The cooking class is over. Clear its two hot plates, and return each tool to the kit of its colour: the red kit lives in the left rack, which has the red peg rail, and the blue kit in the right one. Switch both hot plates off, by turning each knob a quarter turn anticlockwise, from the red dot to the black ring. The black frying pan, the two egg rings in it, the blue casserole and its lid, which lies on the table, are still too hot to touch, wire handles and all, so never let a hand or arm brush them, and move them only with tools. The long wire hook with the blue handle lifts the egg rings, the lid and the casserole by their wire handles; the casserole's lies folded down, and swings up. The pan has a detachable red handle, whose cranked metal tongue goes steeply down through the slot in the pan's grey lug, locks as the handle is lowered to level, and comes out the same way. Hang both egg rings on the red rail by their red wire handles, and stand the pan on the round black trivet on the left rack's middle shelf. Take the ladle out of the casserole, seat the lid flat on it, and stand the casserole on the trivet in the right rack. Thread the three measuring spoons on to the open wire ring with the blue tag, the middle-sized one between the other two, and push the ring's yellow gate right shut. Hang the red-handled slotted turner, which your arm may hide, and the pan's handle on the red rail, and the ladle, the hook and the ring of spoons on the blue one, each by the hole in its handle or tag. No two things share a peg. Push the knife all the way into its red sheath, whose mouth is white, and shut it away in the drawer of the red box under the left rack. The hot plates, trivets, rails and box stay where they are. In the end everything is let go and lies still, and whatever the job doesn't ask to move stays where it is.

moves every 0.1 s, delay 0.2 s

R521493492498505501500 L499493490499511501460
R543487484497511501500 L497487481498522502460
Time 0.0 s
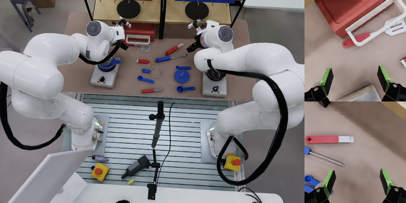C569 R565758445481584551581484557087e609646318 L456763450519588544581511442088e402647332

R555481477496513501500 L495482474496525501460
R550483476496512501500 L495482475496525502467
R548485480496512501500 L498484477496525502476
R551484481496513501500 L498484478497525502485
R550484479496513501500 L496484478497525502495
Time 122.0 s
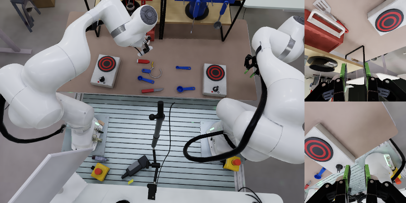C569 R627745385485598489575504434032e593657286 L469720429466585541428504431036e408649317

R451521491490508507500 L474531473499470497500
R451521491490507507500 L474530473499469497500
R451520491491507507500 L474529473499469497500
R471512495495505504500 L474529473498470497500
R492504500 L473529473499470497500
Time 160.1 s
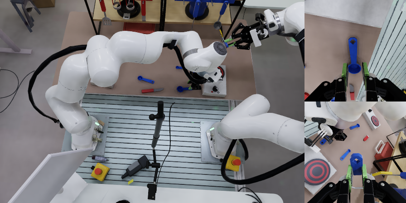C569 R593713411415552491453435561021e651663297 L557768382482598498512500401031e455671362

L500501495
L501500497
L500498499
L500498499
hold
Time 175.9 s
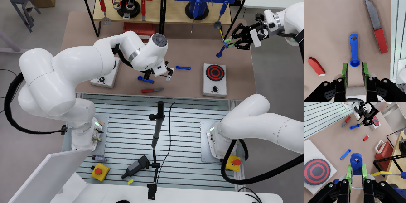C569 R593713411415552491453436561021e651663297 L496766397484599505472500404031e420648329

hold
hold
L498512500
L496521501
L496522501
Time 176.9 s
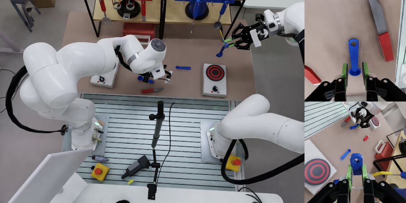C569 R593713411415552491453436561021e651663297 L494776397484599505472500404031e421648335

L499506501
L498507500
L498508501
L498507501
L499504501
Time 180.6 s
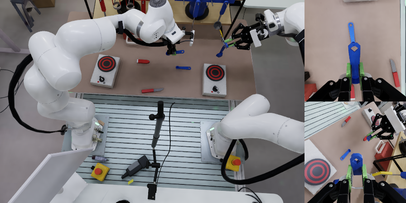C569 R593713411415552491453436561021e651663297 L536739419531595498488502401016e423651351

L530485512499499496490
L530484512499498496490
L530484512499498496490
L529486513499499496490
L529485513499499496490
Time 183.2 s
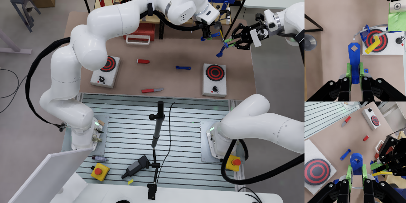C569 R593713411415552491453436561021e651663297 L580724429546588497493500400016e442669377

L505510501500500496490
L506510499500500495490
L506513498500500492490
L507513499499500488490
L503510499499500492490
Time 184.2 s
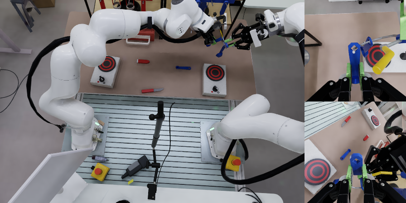C569 R593713411415552491453436561022e651663297 L587734429567574495494499400016e439671381

L504503497500500492490
L505506497500500490490
L504508497499500490490
L503503498499500493490
L501500498500501497490
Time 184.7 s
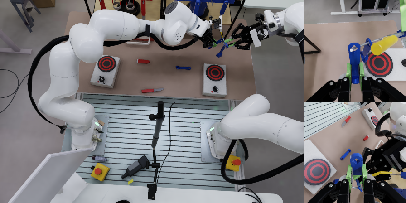C569 R593713411415552491453436561022e651663297 L589736428576564495494499400016e437673385

L500499499
hold
hold
hold
hold
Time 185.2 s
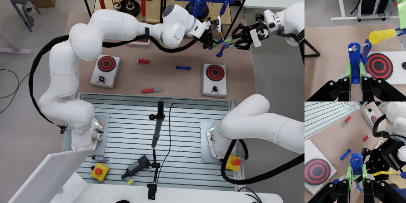C569 R593713411415552491453436561022e651663297 L589736428578562494493499400016e436674387

L500501499500500500515
L500500499500500500515
L500500500500500500515
L500499500500500500507
hold
hold
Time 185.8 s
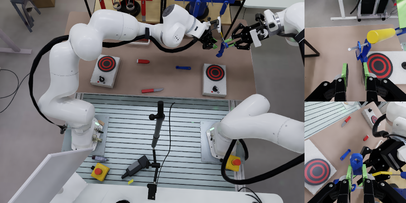C569 R593713411415552491453436561022e651663297 L589736427578562494493499400031e436674387

hold
hold
hold
hold
hold
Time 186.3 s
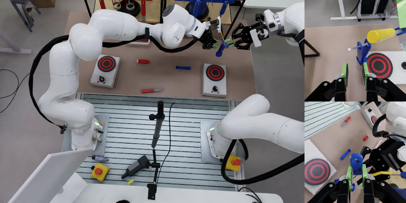C569 R593713411415552491453436561022e651663297 L589736427578562494493499400031e435673387

L484493501
L467486501
L452490500500500506500
L451500496500500512500
L462509493500499517500
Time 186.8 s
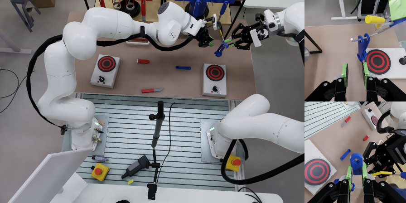C569 R593713411415552491453436561021e651663297 L578733429576565494493499400031e430668383

L467515493501499519500
L470519495501499520500
L470519497501499519500
L470518498501500520500
L470518497501499520500
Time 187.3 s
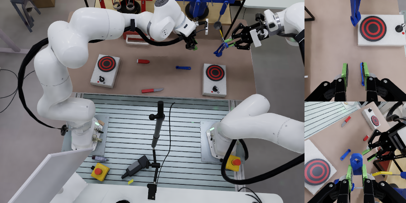C569 R593713411415552491453436561021e651663297 L559740426551586496494499400031e426659372

L476521495501499521500
L481525494501499522500
L495530492501499523500
L504534493501499524500
L514540491501498525500
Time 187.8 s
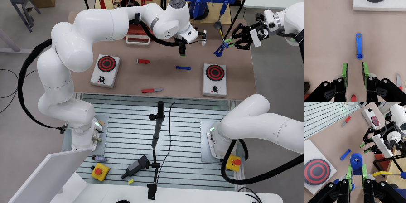C569 R593713411415552491453436561021e651663297 L547752422514599498494499400031e435663371

L519540491501498525500
L514523497502499515500
L506504503501499504500
L495492508
L496497503
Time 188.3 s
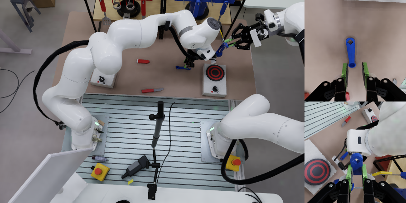C569 R593713411415552491453436561021e651663297 L553768416482598500496499400031e454680377

L502505497
L503503499
L499499503
L499500502
hold
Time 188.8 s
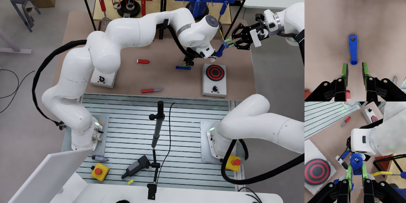C569 R593713411415552491453436561021e651663297 L552766418483599500497499400031e453679377

hold
hold
hold
hold
hold
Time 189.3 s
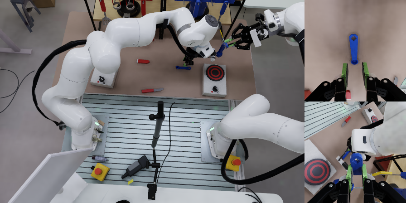C569 R593713411415552491453436561021e651663297 L552767418483599500497499400031e453679378

L498511500
L496521500
L496522500
L498516501
L498510501
L498512499
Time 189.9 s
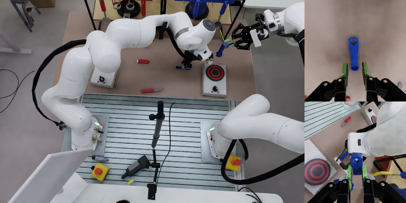C569 R593713411415552491453436561021e651663297 L550774418483599500497499400031e453679379

L498511500
L499507500
L499506500
L499507500
L499508500
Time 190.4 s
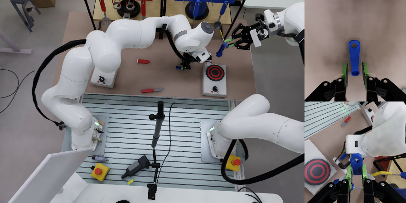C569 R593713411415552491453436561021e651663297 L549778418483598500497499400031e453680379

L499507500
L499504500
L500502500
hold
hold
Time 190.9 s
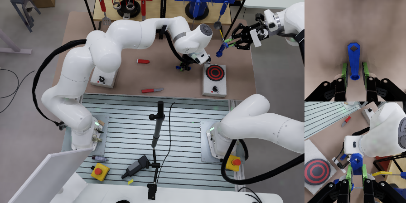C569 R593713411415552491453436561021e651663297 L549781418483599500497499400031e453680380

hold
L500500500500500500469
L500500500500500500469
L500500500500500500471
L500501499500500500481
L500501499500500500484
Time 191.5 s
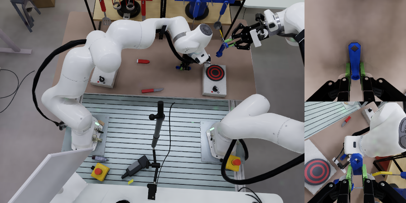C569 R593713411415552491453436561021e651663297 L549781418483599500497500400016e452679379

L500501500500500500485
L500501500500500500485
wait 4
L495479501500500499490
L490458502500500497490
L489445506500501490490
L490450508500501485490
L494463509499501482490
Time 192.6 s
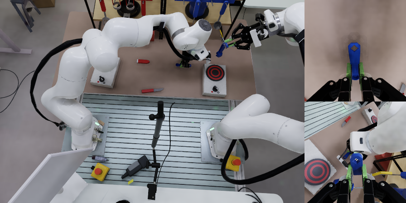C569 R593713411415552491453436561021e651663297 L547767419489599501496500400016e446673377

L496463509499501482490
L505456508499502482490
L510453509499502482490
L521455510499501485490
L528458510500501488490
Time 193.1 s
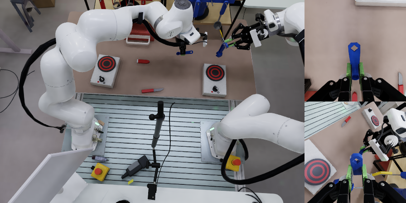C569 R593713411415552491453436561021e651663297 L548748425519598499495500400016e432661371

L535458508500501490490
L536458510499501490490
L534467509499501492490
L535475506499501494490
L527487502
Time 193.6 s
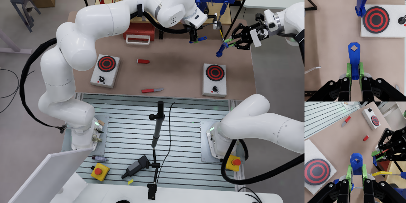C569 R593713411415552491453436561021e651663297 L565726430541591497494500400016e434663373

L515493501
L507496501
L507496500
L508497500
L508497500
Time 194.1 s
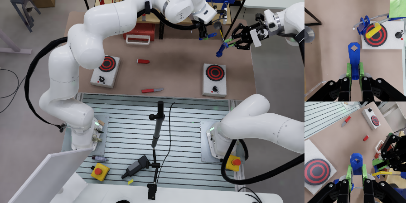C569 R593713411415552491453436561021e651663297 L574724430543590496493499400016e439668377

L507496501
L505496500
L502497500
L500497500
L499496500
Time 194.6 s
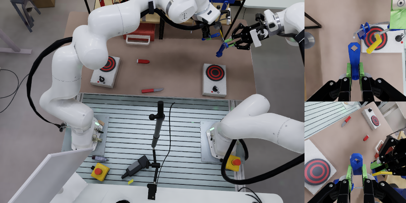C569 R593713411415552491453436561021e651663297 L577724430543590496493499400016e442670378

L500496500
L500496500
L499497500
hold
hold
hold
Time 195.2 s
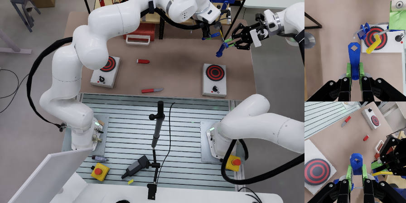C569 R593713411415552491453436561021e651663297 L577723430543590497493499400016e443671378

hold
L507502499
L513503499
L514507499500500499490
L509509501500500498490
L505510502500500496490
L506511500500500495490
L507513499499500491490
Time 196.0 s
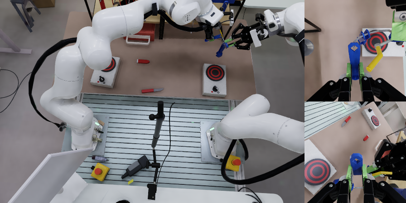C569 R593713411415552491453436561021e651663297 L582726429545589497493500400016e445673379

L508513499499500488490
L503508500500500492490
L503507498500500492490
L506504497500500490490
L505509498499500489490
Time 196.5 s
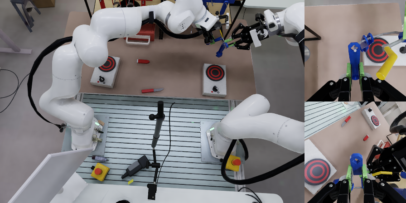C569 R593713411415552491453436561021e651663297 L585731429557582496493500400016e441672381

L503507498499500493490
L504502498500501494490
L504502498500500492490
L505505497499500490490
L505506497499500490490
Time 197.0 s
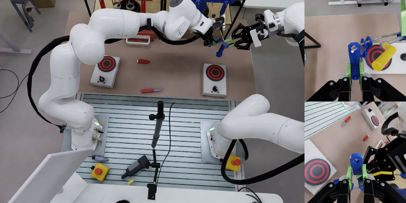C569 R593713411415552491453436561021e651663297 L587734428569572495493500400016e438672383

L504502497499500492490
L502500499500500496490
hold
L500498500
hold
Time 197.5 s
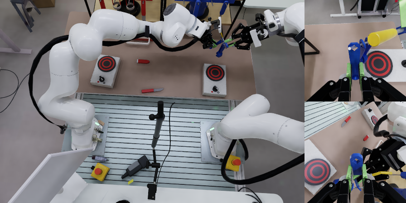C569 R593713411415552491453436561021e651663297 L589736428576565494493499400016e436674387

hold
L500499500500500500516
L500499500500500500516
L500499500500500500516
L500500500500500500508
hold
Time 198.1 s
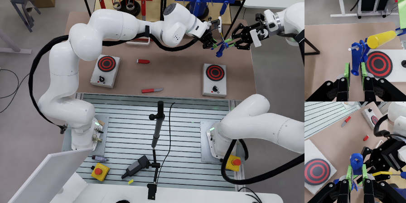C569 R593713411415552491453436561021e651663297 L589736427576565494493500400032e435674386

hold
hold
hold
hold
hold
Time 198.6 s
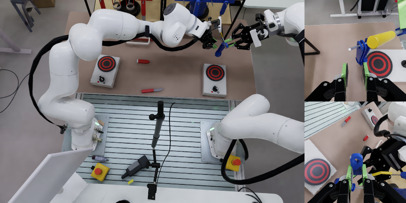C569 R593713411415552491453436561021e651663297 L589736427576565494493500400032e435674386

hold
L487493500
L473486501
L474488501
L479482498500499503500
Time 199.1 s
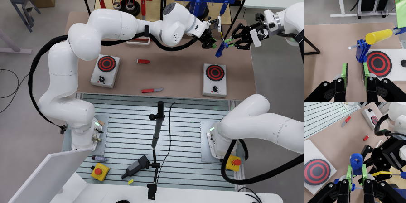C569 R593713411415552491453436561021e651663297 L584733428576565495493500400032e433671385

L483473496500497504500
L483456496501493510500
L489452495502491514500
L502449493502490515500
L502453497502490514500
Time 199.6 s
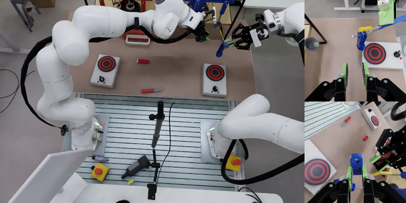C569 R593713411415552491453436561021e651663297 L575716427567574503502502400032e428662375

L514466502502492511500
L530475499501495508500
L527492499500498504500
L509498504
L494497504
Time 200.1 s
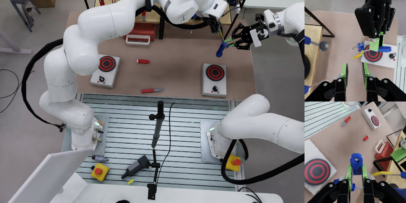C569 R593713411415552491453436561021e651663297 L584701424552584512513506401032e438662369

L498497497
L502500496
hold
L500499502
hold
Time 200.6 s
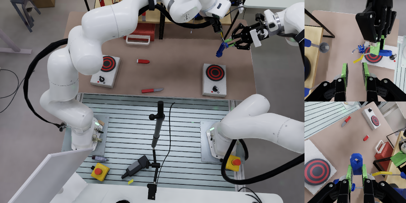C569 R593713411415552491453436561021e651663297 L583700425552584512513506401032e440664370

hold
hold
L500500500500500500468
L500500500500500500468
L500500500500500500471
L500500500500500500481
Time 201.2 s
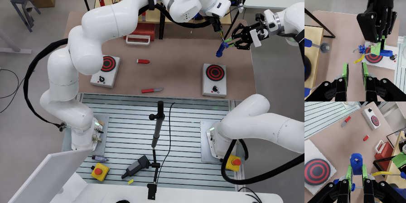C569 R593713411415552491453436561021e651663297 L583700425553584512513506401025e440664370

L500500500500500500490
hold
hold
hold
hold
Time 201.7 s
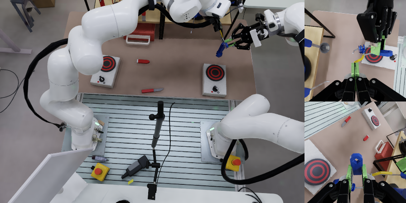C569 R593713411415552491453436561021e651663297 L583700425553584512513506401000e441665371

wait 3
L503508502
L506517504
L508521507
L508518508
L504509503
R498499500 L506509499
L504508501
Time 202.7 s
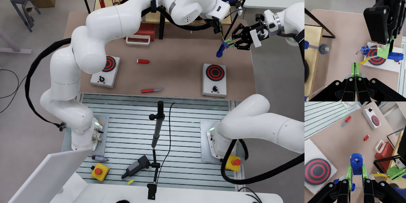C569 R593713411415552491454435561022e651663297 L586708427552584512513506401000e443667372

L503508501
L504507501
L503505500
L504507500
L504507500
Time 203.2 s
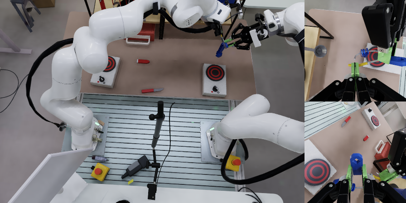C569 R593713411415552491453436561022e651663297 L587711428552584512513506401000e444668373

L504507500
L504506500
L503505500
L501502501
hold
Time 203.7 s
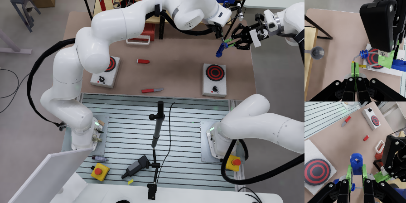C569 R593713411415553491453436561022e651663297 L589714427553584512513506401000e445669374

hold
hold
R500499501499501500490 L492487499500500500533
L484473499500500499533
R500499502498504499490 L463475499500500500531
R499500504496507498490e503505494 L448488499499500501521
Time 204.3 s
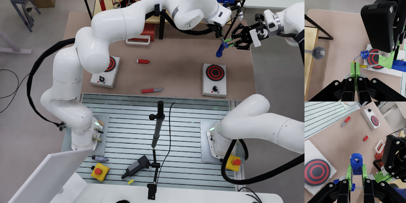C569 R593713411415552491454436561022e651664296 L587709428553584513513506401012e442666371

R498499505494511497490e499504489 L445509491499500501513
R498499506493514497490 L450516484
R498499508492518497490 L456525474499501500500
R497498509490520497490 L458528473499501501500
R496497509489521496490 L459529473
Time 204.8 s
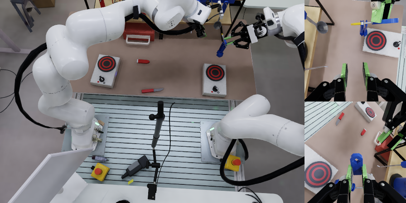C569 R592711415416555503467445577022e648664292 L562712423552585511513505401033e427654356

R496496510489522496490 L460528473499500501500
R496497511489522495490 L459528473
R496498510489522496490 L459527474499500501500
R496497510489522496490 L459528474
R497498511489522496490 L460528473499500501500
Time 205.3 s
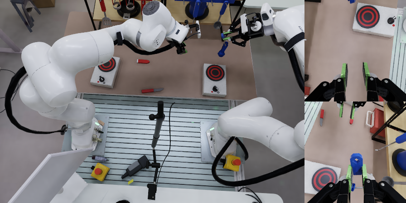C569 R590709421425562523499465594022e637662286 L540728410549587509513503401033e419648331

R498499511488522496490 L460528473
R498499512488522496490 L460527474499501501500
R497498513489522496490 L460527474
R497497513490523496490 L460528473499500501500
R497498513491523497490 L460528473
